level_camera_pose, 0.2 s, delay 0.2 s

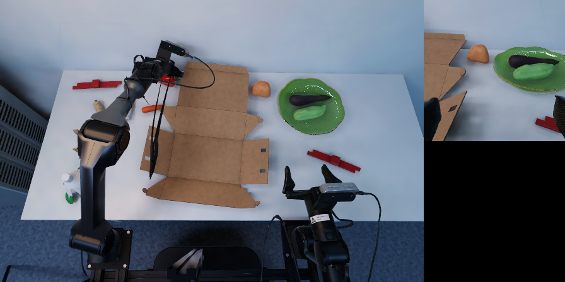R 284 697 186, -5 25 97, 100 0 5, 100. L -140 781 611, 17 72 67, -92 -12 37, 0. Camera 863, 2 93 36, 100 -2 0
R571674296495525597600500505100 L465695403517572567408488537000

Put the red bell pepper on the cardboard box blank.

L462696395515578561408489537000
